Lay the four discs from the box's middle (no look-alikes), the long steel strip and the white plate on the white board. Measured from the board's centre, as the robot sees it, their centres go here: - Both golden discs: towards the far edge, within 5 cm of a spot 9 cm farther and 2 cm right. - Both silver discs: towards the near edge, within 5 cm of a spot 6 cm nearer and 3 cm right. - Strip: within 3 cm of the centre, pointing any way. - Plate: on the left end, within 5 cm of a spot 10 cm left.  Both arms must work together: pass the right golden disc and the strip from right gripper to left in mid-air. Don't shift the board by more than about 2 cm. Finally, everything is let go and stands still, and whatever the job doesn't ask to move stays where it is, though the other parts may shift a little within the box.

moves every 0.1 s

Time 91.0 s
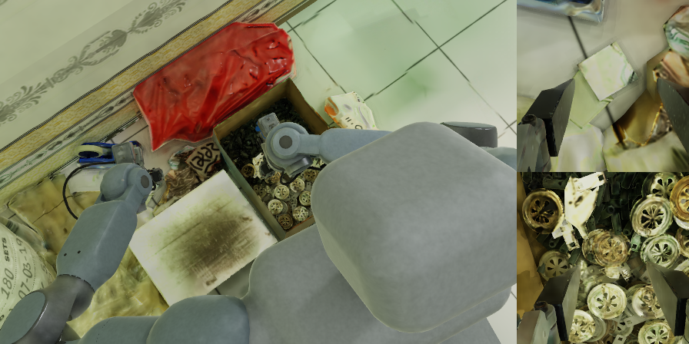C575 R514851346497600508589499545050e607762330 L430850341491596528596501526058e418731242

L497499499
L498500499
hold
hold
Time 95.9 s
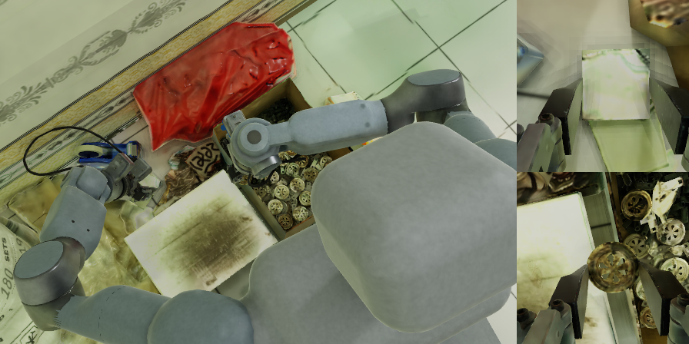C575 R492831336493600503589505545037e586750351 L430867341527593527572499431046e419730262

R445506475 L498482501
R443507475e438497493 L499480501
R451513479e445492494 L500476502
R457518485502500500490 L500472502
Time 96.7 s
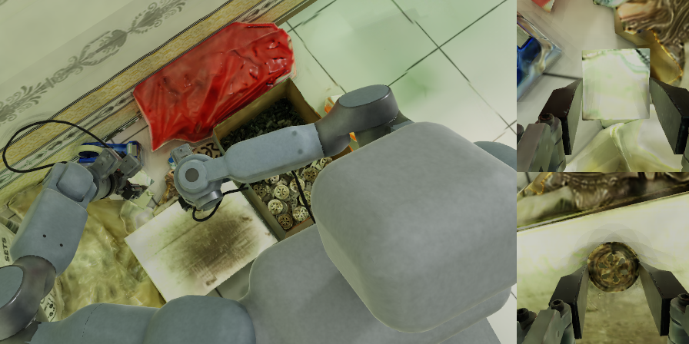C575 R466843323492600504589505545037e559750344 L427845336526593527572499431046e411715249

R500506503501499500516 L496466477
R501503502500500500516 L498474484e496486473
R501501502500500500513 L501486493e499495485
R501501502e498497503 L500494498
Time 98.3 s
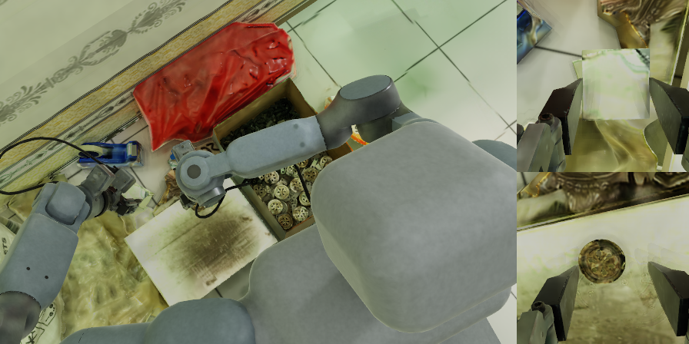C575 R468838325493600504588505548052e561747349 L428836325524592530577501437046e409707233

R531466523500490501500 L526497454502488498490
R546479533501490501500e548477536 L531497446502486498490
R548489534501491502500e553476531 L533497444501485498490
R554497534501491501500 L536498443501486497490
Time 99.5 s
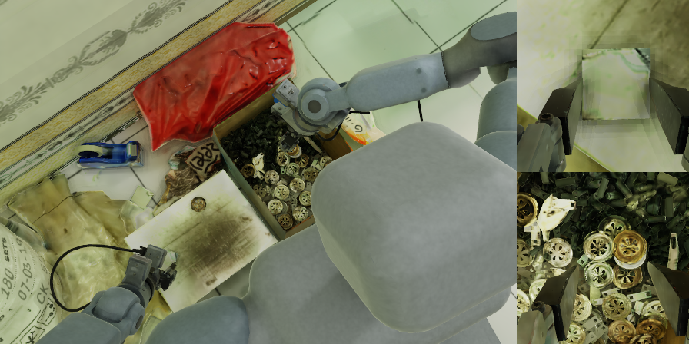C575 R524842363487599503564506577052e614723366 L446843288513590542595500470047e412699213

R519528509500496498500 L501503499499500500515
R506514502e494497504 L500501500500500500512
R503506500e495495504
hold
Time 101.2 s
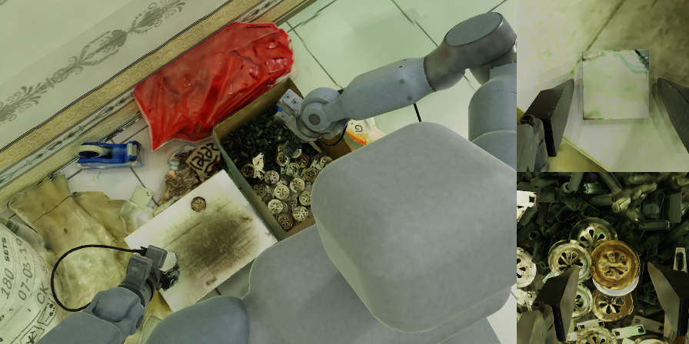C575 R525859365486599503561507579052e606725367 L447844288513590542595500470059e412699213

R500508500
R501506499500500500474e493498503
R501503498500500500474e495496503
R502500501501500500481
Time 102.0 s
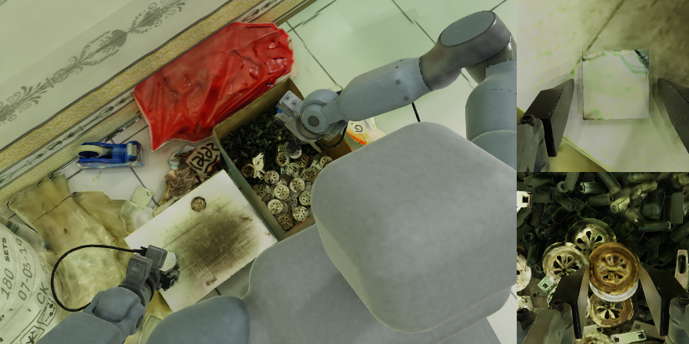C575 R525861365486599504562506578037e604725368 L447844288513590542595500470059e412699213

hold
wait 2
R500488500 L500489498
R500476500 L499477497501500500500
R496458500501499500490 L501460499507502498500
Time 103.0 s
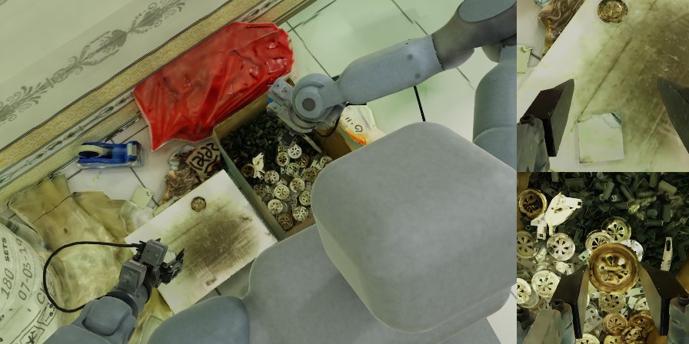C575 R519833361490599504557503582037e604712373 L455823298524576561593499463059e413690207

R450466474503492498490 L540484550516505493500
R446482466502494499490 L540486550516506493500
R443489466501495499490 L537487550516505494500
R445494469501496499490e435503497 L535493549514504494500
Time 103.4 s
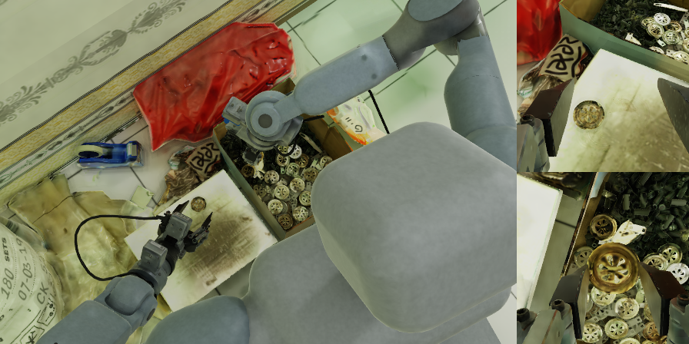C575 R498825347492600504550500587037e582712375 L471816319536557574590500456059e411702216

R447496471501497499490e438502492 L533499547512504495500e504543522
R462498482502498499490 L522507535506502498500e505535516
R473499488501499499490 L512510524
R488500495 L504507511
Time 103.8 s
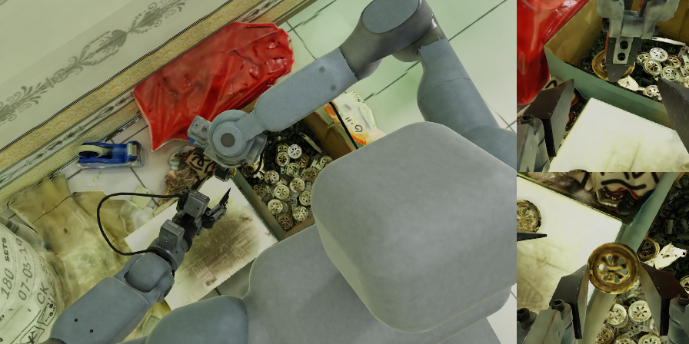C575 R484824339493600505547499588037e565712372 L480818332540550577589500454059e413714222

R495500499 L501502504
L498501500
hold
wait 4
L503506508501500498500
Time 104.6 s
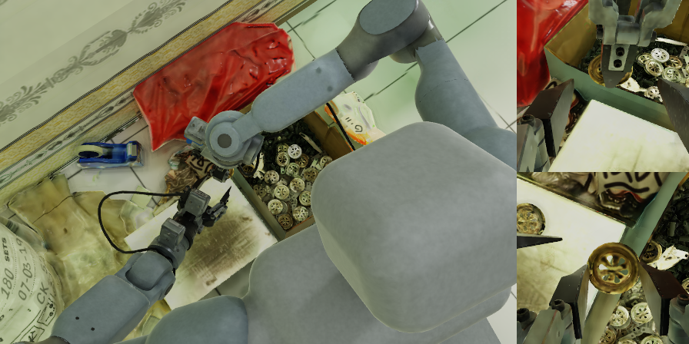C575 R483824339493600505547498588037e564713372 L480819333540550577589500454059e413716224

L506511516502500495500
L508512517501500495500
L504511513
L504507510
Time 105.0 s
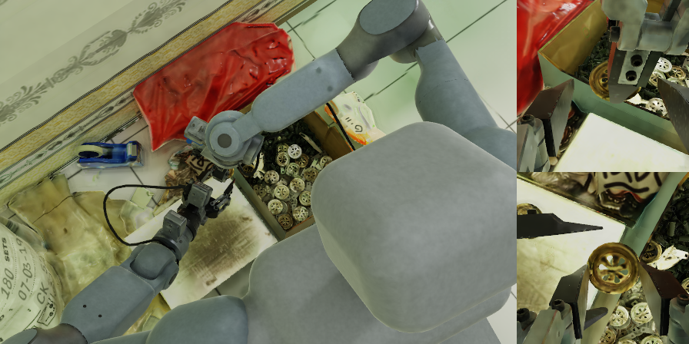C575 R483824339493600505547498588037e564713372 L482823338542547578589496455059e414722228

L505505508
L503502505501500499467
L501501502501500499467
L500501500500500500476
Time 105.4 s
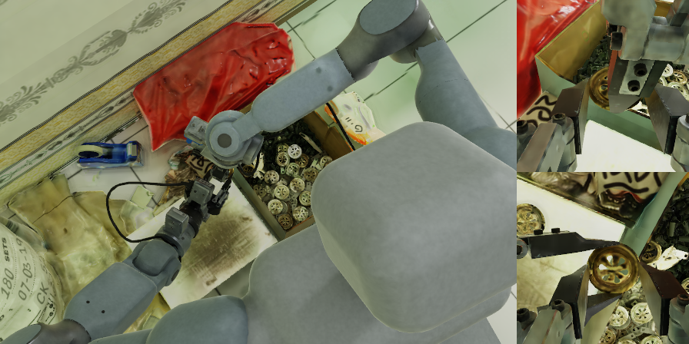C575 R483824339493600505547498588037e564713372 L483823340542546578589496454037e415723229

L500501500500500500491
L500501500500500500491
L500501500500500500491
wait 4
R500500499500500500517
R500500499500500500517
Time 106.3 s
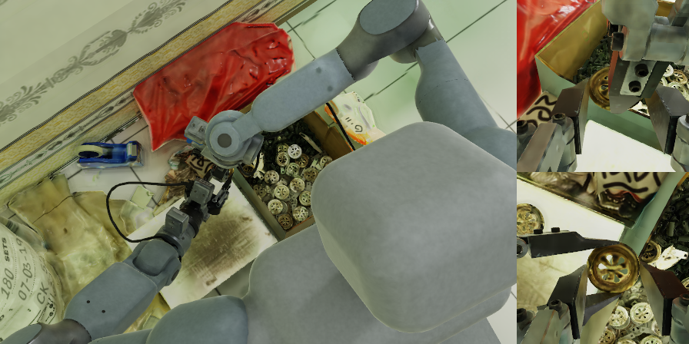C575 R483825339493600505547498588044e565712372 L483824340542546578589496455037e415724230

R504491501500500500513
R509482503501501500500
R526488512503505500494e521486509 L497506496
R541499517505507500493e533491509 L492515492
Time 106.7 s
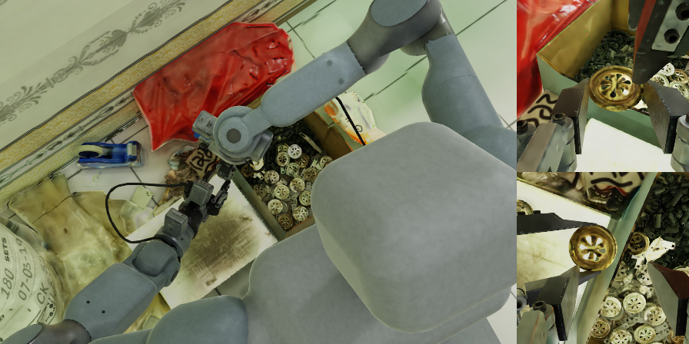C575 R490821343493599508552496586049e570709374 L482825340542545579589496455037e415723229

R556508520505508499488 L476518479499500502490
R557508517505508499492 L464514468498500503490
R558509517505508499488 L452512460498500504490
R557509516504508499491 L450513458498500504490
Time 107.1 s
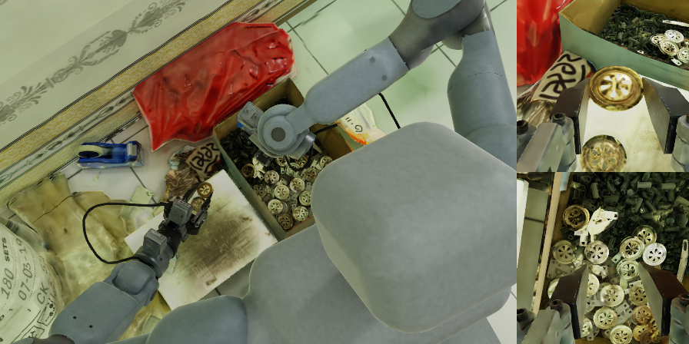C575 R512824351495599517562490578036e588708376 L468830328541547578589498454037e414719224

R557512517504509498487e550508494 L456519462498500504490
R556516517505509498491e548511491 L462523467499500503490e504501487
R550527514504508499490 L479526481e507513493
R546535513503506499494 L489528493
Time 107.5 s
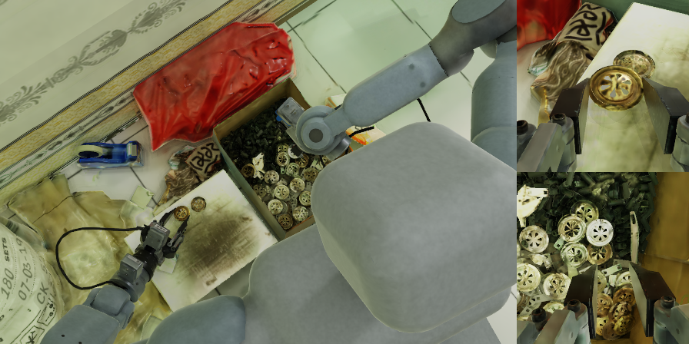C575 R532831359499597524570484570023e605712373 L456839317539550577589501454037e415719220

R537542510501504499500 L500519501
R530545510e515519489 L499512500
R519537508e509519490 L498506499500500500517
R513528505 L500502500500500500517
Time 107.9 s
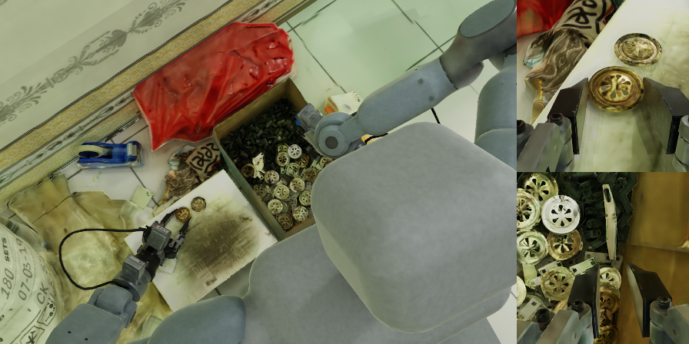C575 R542847362500597524572483568021e610717370 L456843317539550577589501454044e417724222

R503513503 L501500500500500500513e503502494
R501505502 Le502502494
R499501501
hold
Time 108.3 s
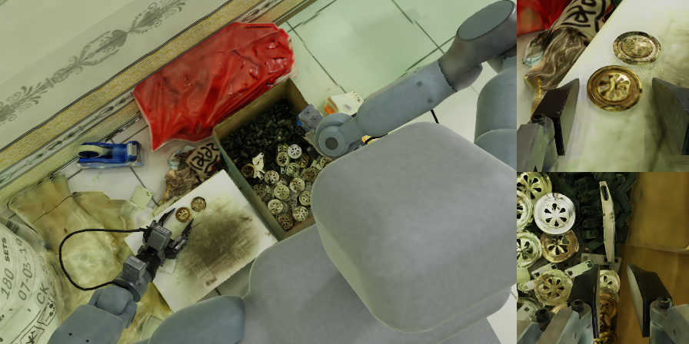C575 R543849363500597524572483568021e610719369 L456844317539550577589501454052e417724221

hold
hold
hold
hold
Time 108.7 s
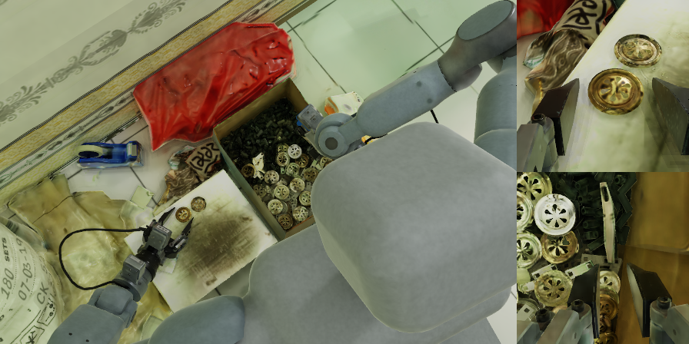C575 R542849363500597524572483568021e610719369 L456843317539549578589501455052e417724221

hold
R502510500
R505520499
R508529500
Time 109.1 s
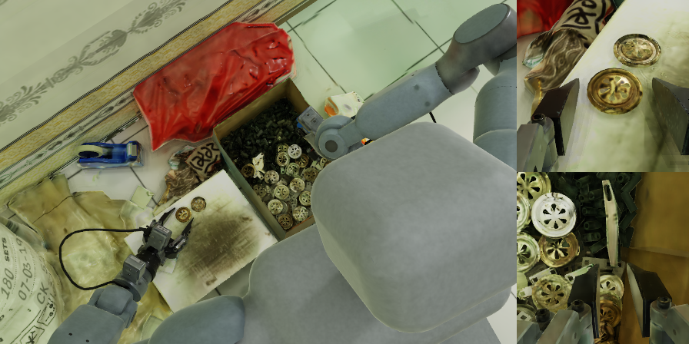C575 R543854363499597524572484568021e609721368 L456843317539550577589501454052e417724221

R508532502
R505525504
R504516504e499511494
R501510503e501509495
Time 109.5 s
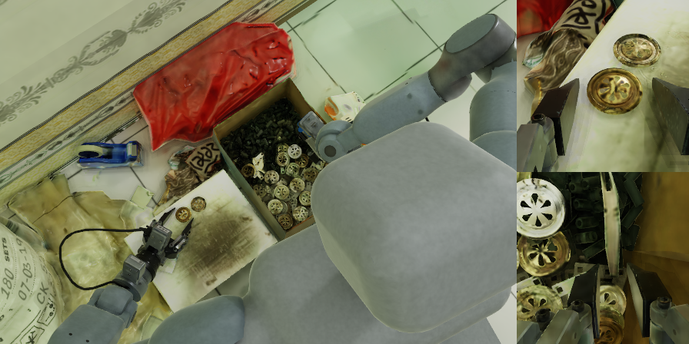C575 R544862364500597524572483568021e607726367 L456843317539550577589501454052e417724221

R501508501
R501504501500500500478
R500501501500500500478
R500500501500500500487
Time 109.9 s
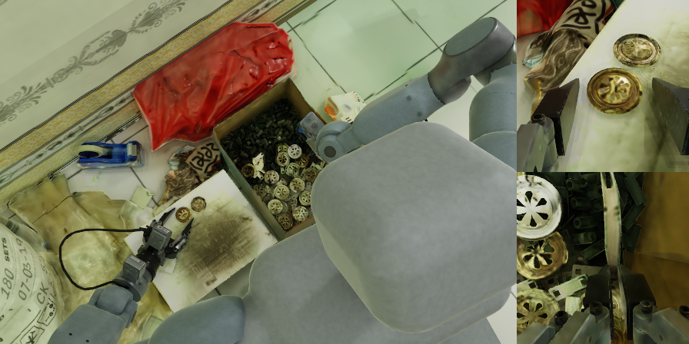C575 R544864364500597524572483568007e608727366 L457843317539550577589501454052e417724220

R500500501500500500493
R499500500500500500493
R500500500500500500493
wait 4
R500489498 L498495498
R500479495 L497490496
R498463492 L497485495
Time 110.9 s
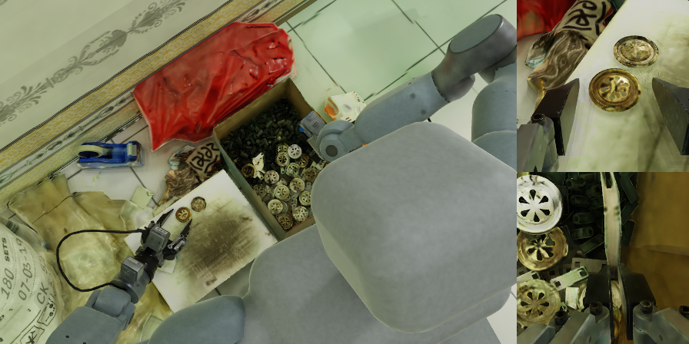C575 R545859363501597524572482567007e610724367 L456841316539550577589501454052e416721219

R496454489 L498481496499500500500
R491453490500489502493 L499475497498501501500
R487456491499477503493e523474502 L499469498498501502500
R487460493499470504493e523470503 L508466502497502502500e496472485
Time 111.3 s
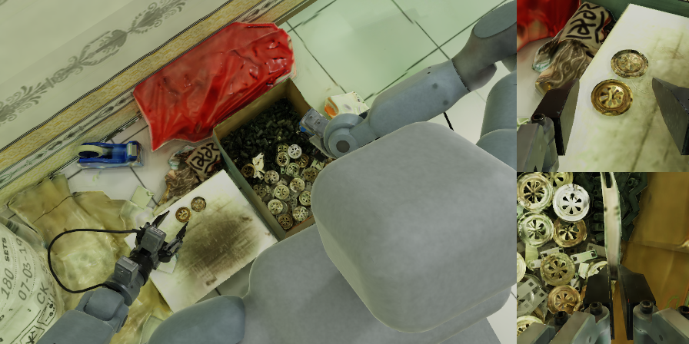C575 R542842360493597523556484582007e616715368 L455832313539554574588501453052e414712215

R484461494499468505493 L516466505496502502500e497474486
R478466492499467504493 L525467510496502502492
R473472490499467504493 L528471511496502502492
R467480488500466504493e475467517 L531472514496503502489
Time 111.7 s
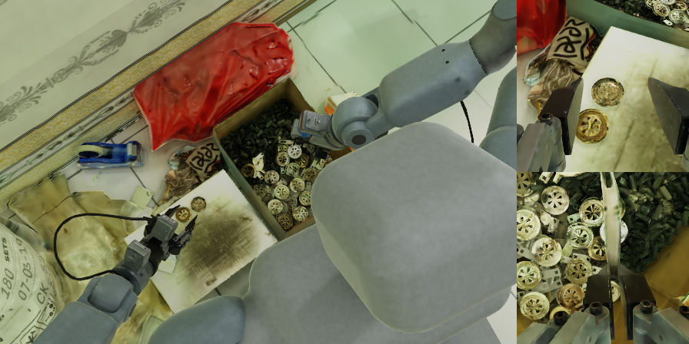C575 R531829356477596514512488599007e617703371 L463822315538562569587501451045e413704211

R465485487500466504493e462466519 L530474513496503503493
R460491486500466503493 L530474514496502503491
R458495489501467503494 L531475513496502502494
R453496487501466504494 L530480516497503502491
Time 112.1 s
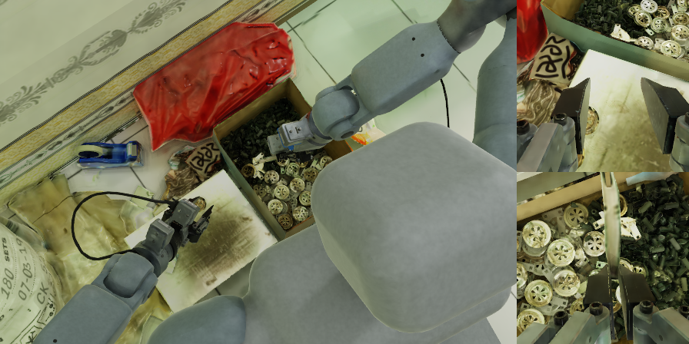C575 R513826348468595499464488593007e599693377 L474814319537569562585501448035e413703212

R454496487501466503494e439478507 L528486518497502502494
R454497488501467503494e440481503 L523495518
R455497490501468504494 L518502517
R466498494500477503494 L509507512
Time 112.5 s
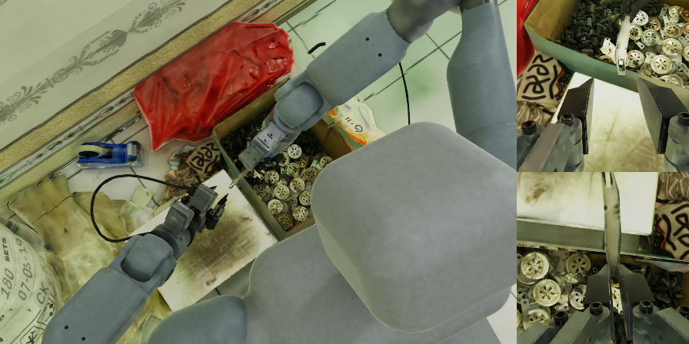C575 R495824340466593483427486567007e578687379 L482813325538570560585500447031e413708216

R475499498501484502494 L505507509
R488500501501492500494 L501505505
R497500502e498502500 L501502502
R500500502e504503501
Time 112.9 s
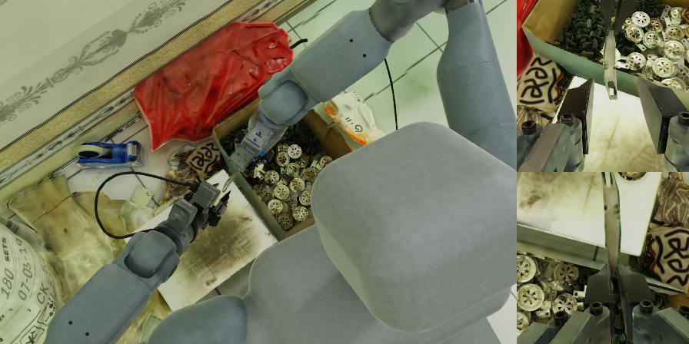C575 R491824340468593480420485559007e572687378 L483814327537570560585501447031e413711217

hold
hold
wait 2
L502507507499501503500
L504513513497502506500
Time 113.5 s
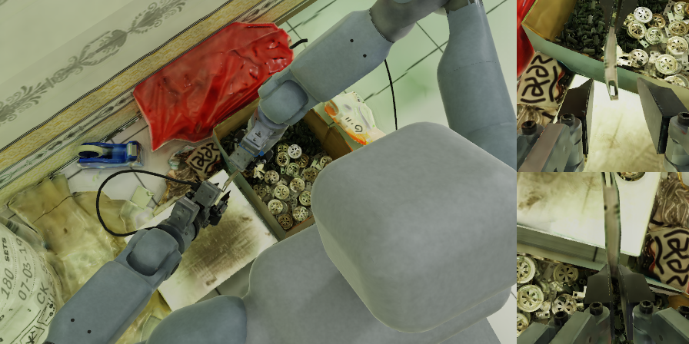C575 R491824340468593480421485559007e572687378 L483816328536573559584502446031e413713219

L506511514498502505500
L504508511499501503500
L502508507
L502507506
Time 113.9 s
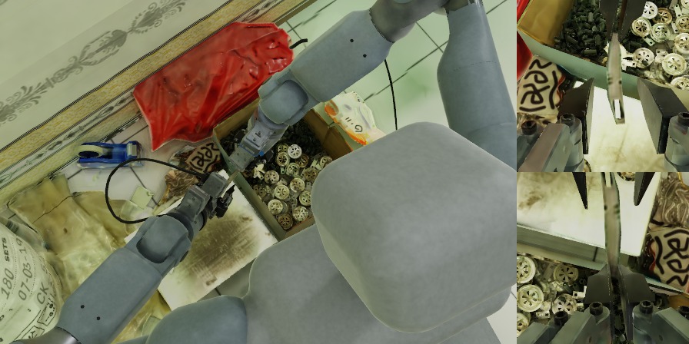C575 R491824340468593480421485559007e572687378 L485820332534575557583505445031e414718223

L501504503500500500469
L500502501500500500469
L500501500500500500480
L500501500500500500490
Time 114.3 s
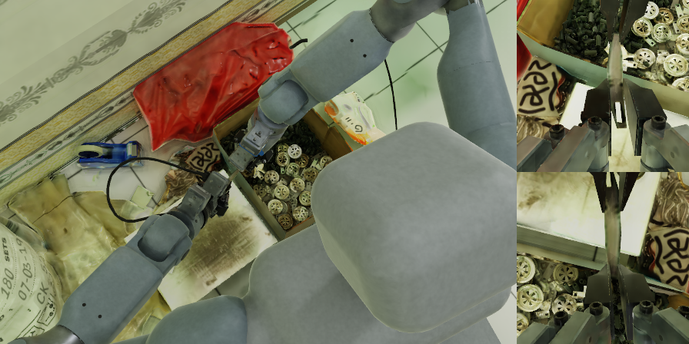C575 R491824340468593480421485559007e572687378 L485820332534575557583505445011e414719224

L499500500500500500490
L499500500500500500490
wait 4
R500500500500500501519
R500500500500500500519
R506492503500499500516
R513485506500498500505
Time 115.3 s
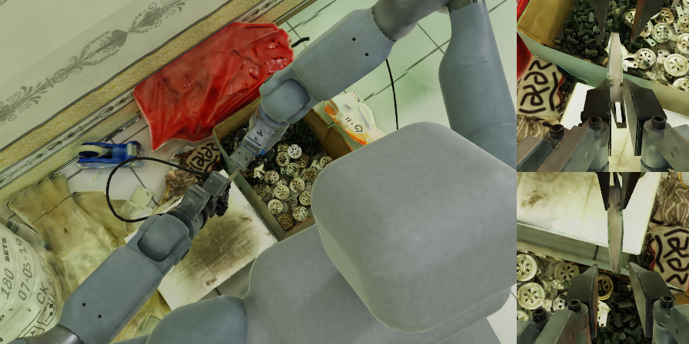C575 R492822340468593480420485558024e574686378 L485820333534575557583505445011e414719224

R528492518504493498511e519486502 L498508496
R540504525507488496510e516488501 L497515493501501499490
R546516527507485495517 L489519477502503497490
R546521528508484494512 L482517465504504495490
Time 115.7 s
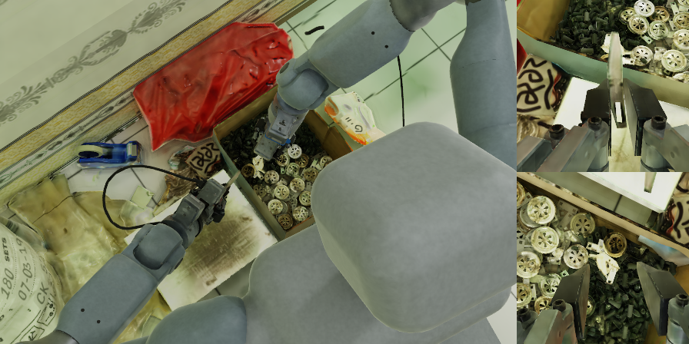C575 R507825350476596483410484541039e579682379 L483824328539570560581504442011e414717222

R541533527507488495513 L472519453504505495490
R535541522505492496507e503522501 L471520449504506494490
R527548515502496498500e504534501 L469522448504506493490
R520548509 L469523449505506493490
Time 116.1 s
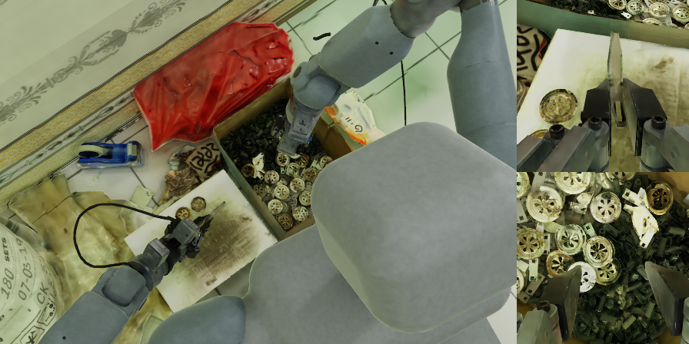C575 R519840357481597486406486531048e579689379 L473829310551560561576502435011e414711215

R511538506 L474528459503504496490
R507527504 L479533468501502499490
R502513502 L493528485
R501505501 L499525493
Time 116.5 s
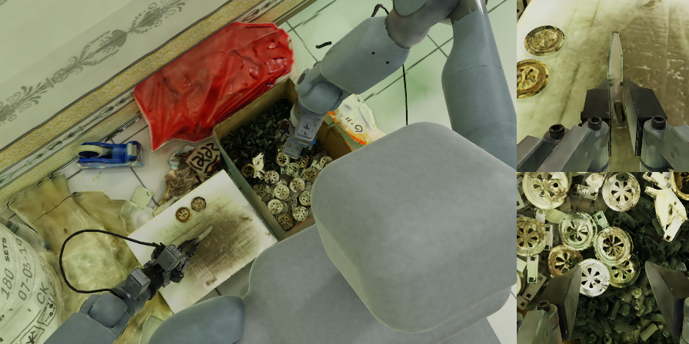C575 R522849358481597487406486531048e578696378 L467840300555557561574501433011e415715215

L501516499e507516499
L501511499e506512497
L500506501500499499518
L502502501500500499518
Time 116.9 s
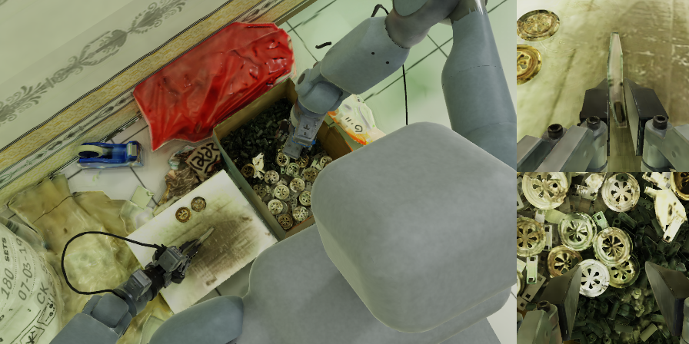C575 R522849358481597487406486531048e578696378 L467843300555557561574501433017e417719215

L502500501500500500515
L501500501500500500505
hold
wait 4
R498509499499500500500 L498490497
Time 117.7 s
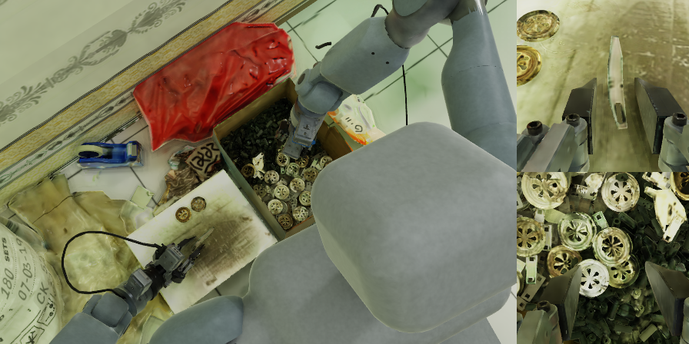C575 R521850358481597486406486531048e578697378 L467843300555557561574501433027e417718214

R496518498497500500500 L495480493
R495525498 L488465489
R494526499 L486455487
R495519497 L473454484495500504510
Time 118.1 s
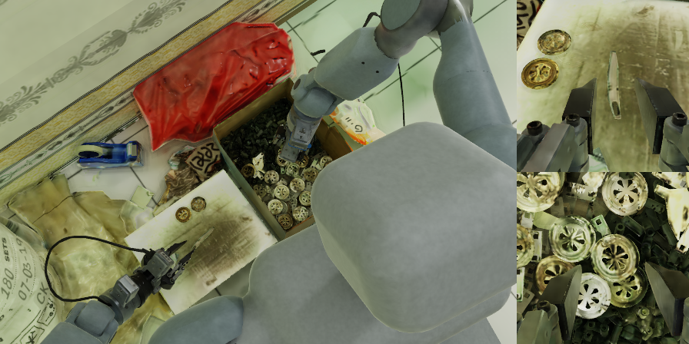C575 R520859357481597484406487531048e575705376 L461830294554559560574500433028e414704210

R496512498e502516497 L462458483491500509510
R497508500e505512498 L456462485491500511516
R498507500 L458467485491501510511
R499504500500500500478 L468476489493501507511
